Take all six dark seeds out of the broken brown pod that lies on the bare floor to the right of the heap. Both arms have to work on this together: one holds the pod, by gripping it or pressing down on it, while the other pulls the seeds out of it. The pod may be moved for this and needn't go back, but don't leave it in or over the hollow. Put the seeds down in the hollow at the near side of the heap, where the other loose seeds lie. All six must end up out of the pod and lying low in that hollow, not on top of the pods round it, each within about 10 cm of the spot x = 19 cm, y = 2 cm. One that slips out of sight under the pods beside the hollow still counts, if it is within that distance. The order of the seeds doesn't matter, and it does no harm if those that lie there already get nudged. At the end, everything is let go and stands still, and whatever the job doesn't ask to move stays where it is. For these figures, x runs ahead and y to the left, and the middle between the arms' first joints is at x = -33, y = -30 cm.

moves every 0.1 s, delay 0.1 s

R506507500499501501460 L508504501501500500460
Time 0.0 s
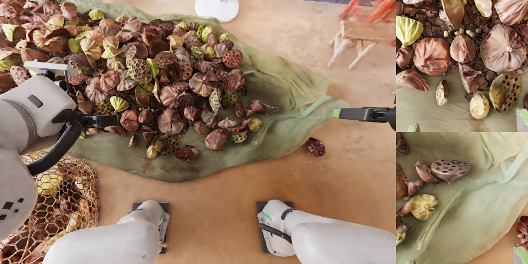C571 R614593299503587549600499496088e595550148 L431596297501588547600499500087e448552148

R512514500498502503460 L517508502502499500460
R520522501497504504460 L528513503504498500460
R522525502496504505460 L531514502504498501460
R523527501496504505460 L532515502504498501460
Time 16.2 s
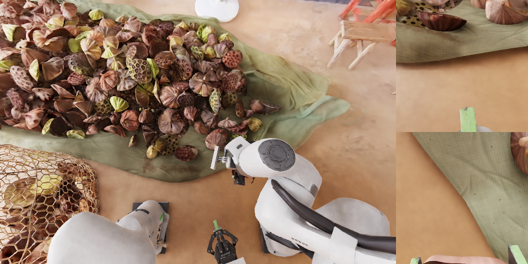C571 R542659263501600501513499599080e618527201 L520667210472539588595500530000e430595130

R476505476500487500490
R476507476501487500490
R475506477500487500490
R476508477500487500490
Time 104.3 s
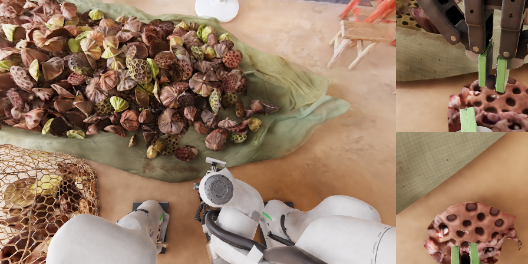C571 R514677241499600493598499481010e584525214 L508681233473539588596499530000e432597130

L498510496
L498510496
L498510496
L498510496
L498510496
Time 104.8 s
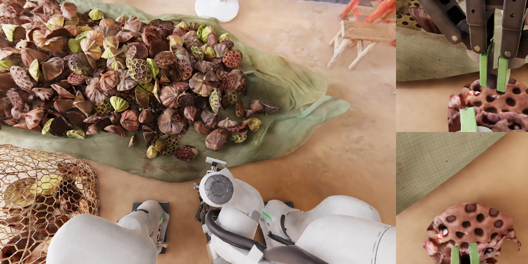C571 R514677241500600493598499481010e585525214 L508681233473539588596499530000e432597130

L498510496
L498510496
L498510496
L498510496
L498510496
R496493505502501501490 L498510496
R493486511503502501490 L498510496
R488480518505502501490 L498510496
R486479522506503501490 L498510496
R485481521507503502490 L498510496
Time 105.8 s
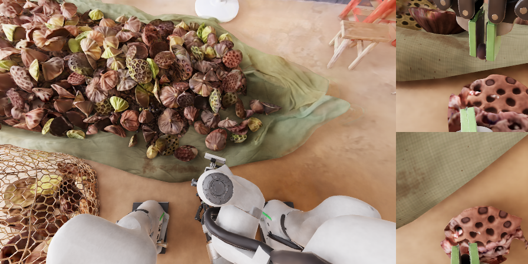C571 R510670247498600498597502478010e588524213 L508681233473539588596499530000e432597130

R485485521507502502490 L498507496
R483488524507503501490 L498504496
R479492528507503501490 L498501496
R479496528506503501490 L499498496
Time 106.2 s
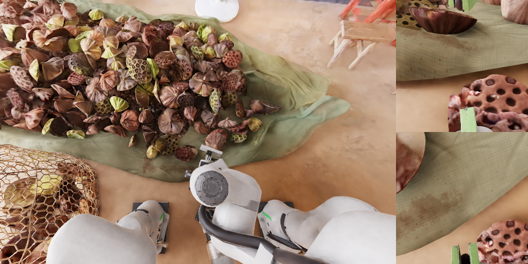C571 R504664257495599509596507474010e588524213 L508681233473539588595499530000e432597130

R479498526506503502490 L499493497
R479498527506503502490 L499490499
R478499527506502502490 L502486492
R478500527506502502490 L505485484
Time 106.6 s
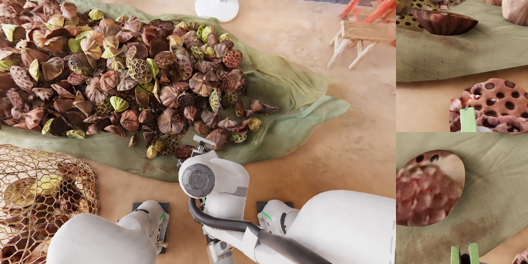C571 R496662269494598518595511471010e582525217 L508678232473540587595500530000e431595130

R479500527507503502490 L507483477501500501540
R479499527507503502490 L506483476501499500540
R478498527506503502490 L505486480501499500540
R478499528506502502490 L504489485500500500540
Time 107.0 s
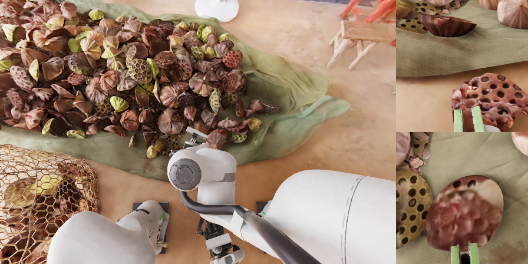C571 R487661280492596528593517468010e575528222 L511672223472540587595500530015e427592131

R478499528506502502490 L502495494500500500540
R478500527506503502490 L501498499500500500540
R478499526506503502490 L500500501501500500540
R478499526507503501490 L501500501501500500540
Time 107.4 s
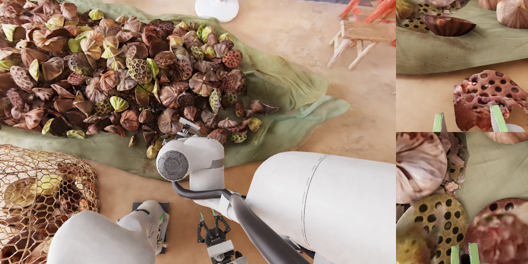C571 R479660293491593536591522466010e569531227 L511670220472540587595500530050e426591132

R478499526507502501490 L500500501500500500534
R478499527506502502490 L500500501500500500525
R478500527506503502490 L500500501500500500516
R478499527506503502490 L500500500500500500508
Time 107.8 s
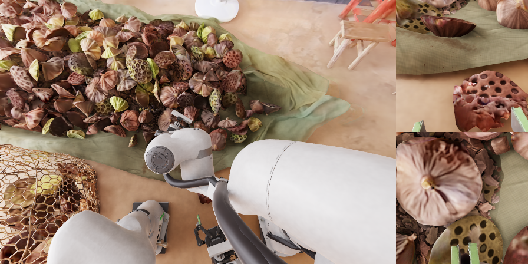C571 R471658304491589545589527464010e562535231 L512670220472540587595500530084e427591132

R477499525506502502490
R478499526506502502490
R479499527507503502490
R477500526507503501490
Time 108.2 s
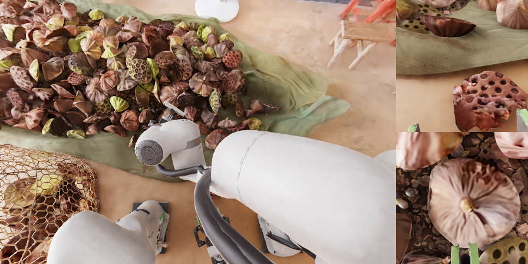C571 R463657316490584554587533463010e555540234 L512670220472540587595500530087e427591132

R477500526506502501490e483517511
R478499527506502502490e484518512
R479499527506503502490
R478501525506503502490
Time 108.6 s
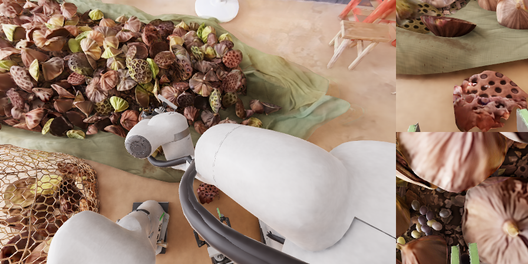C571 R455656328491578562585539463010e548547238 L512670220472540587595500530087e427591132

R478505526506502502490
R480508528506502502490
R486515526503501501490
R489517519
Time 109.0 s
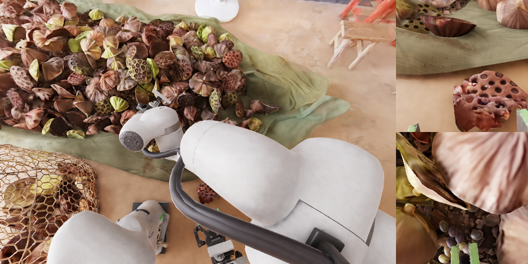C571 R448658340492572569582544463010e541556242 L512670220472540587595500530087e427591132

R494516514
R494512510
R495512507
R496512505
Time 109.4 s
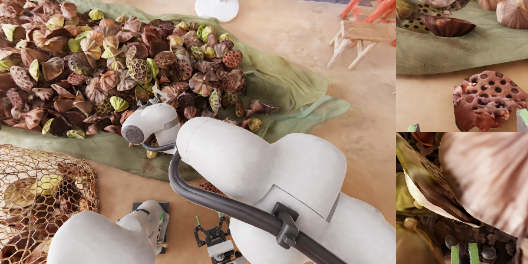C571 R447662346492572569582544464010e538562245 L512670220472540587595500530087e427591132

R496510504
R496508503
R496508502
R496508502
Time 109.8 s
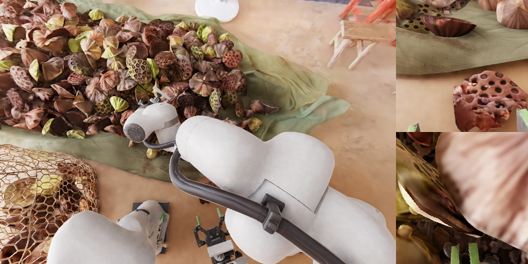C571 R446666349492572569582544464010e537565247 L512670220472540587595500530087e427591132

R496508503
R497507501
R497505499499499500514
R497504498499499500509
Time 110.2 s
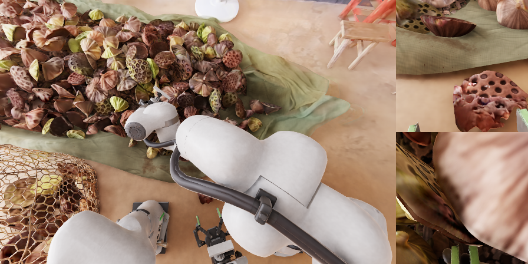C571 R446667351492572569582544464010e536567249 L512670220472540587595500530087e427591132

R497503498499500500510
R498504498
R498503498
R498503497
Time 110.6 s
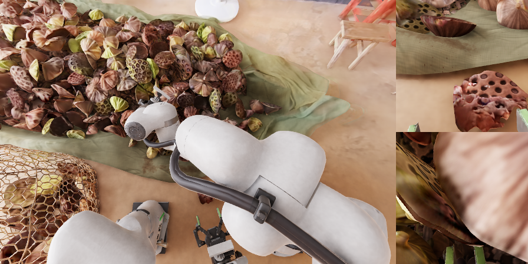C571 R446668351493572569582543464020e536568249 L512670220472540587595500530087e427591132

R499502498
hold
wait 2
R500495494
R501488489
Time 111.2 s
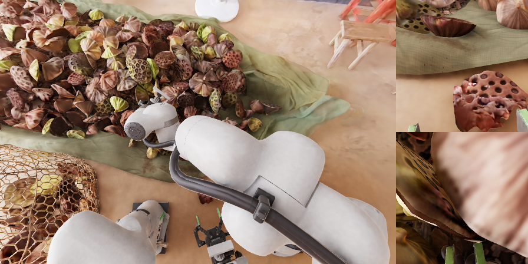C571 R445668350492572568582543463020e537567248 L512670220472540587595500530087e427591132

R504476477
R507468469
R508465465
R509466466
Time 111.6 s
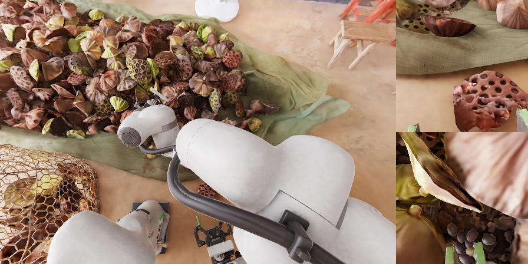C571 R445658341492573568582543464020e540558243 L512670220472540587595500530087e427591132

R507476476500500500540
R506484484500500500540
R503494494500500500540
R502499498501500500540
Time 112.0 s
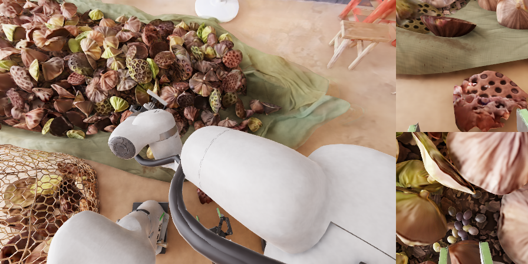C571 R447648332491573568582543464035e545549237 L512670220472540587595500530087e427591132

R501500499501500500540
R502500500501501500540
R501499500500501500531
R501499500500500500523
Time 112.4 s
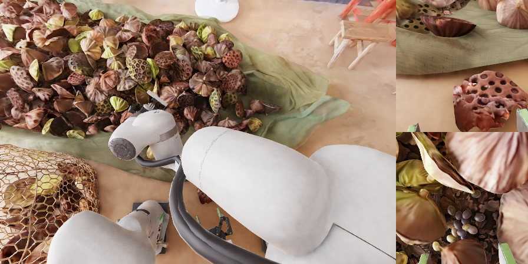C571 R447648331492573568582544464068e545549237 L512670220472540587595500530087e427591132

R500499500500500500515
R501500500500500500506
hold
hold
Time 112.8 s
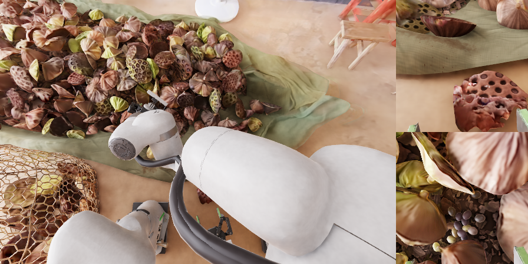C571 R448648331492573568582544464088e545549237 L512670220472540587595500530087e427591132

hold
hold
hold
hold
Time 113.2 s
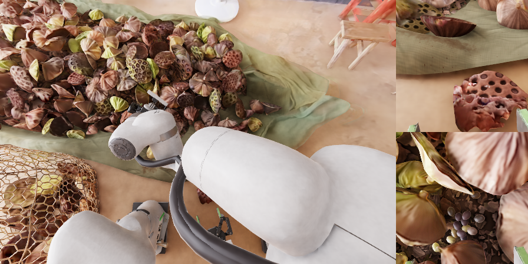C571 R448648331492573568582544464088e545549237 L512670220472540587595500530087e427591132

hold
hold
hold
hold
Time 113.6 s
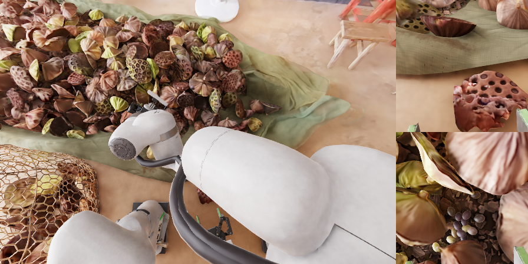C571 R448648331492573568582544464088e545549237 L512670220472540587595500530087e427591132

hold
hold
hold
hold
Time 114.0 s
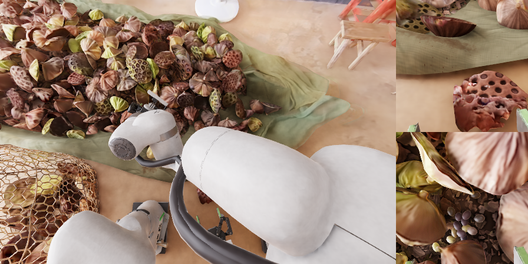C571 R448648331492573568582544464088e545549237 L512670220472540587595500530087e427591132

done
